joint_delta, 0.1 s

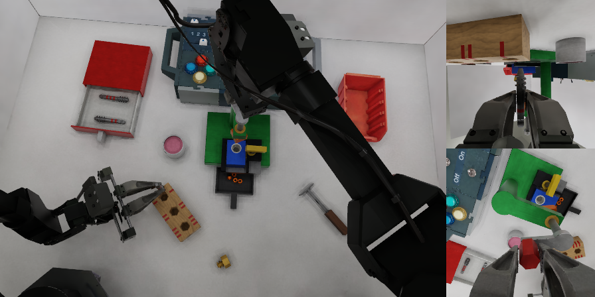R joints 37 33 -37 -1 94 102, 410 13 270, 0 0 -100, -90 -43 0, 20. L joints 13 33 67 69 -75 12, 259 157 90, 48 -82 -32, 87 50 2, 10. Camera 154 16 774, 29 1 -96, 9 -100 1

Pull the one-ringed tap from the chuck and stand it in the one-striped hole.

R500500500500500500480 L519504517515504509490
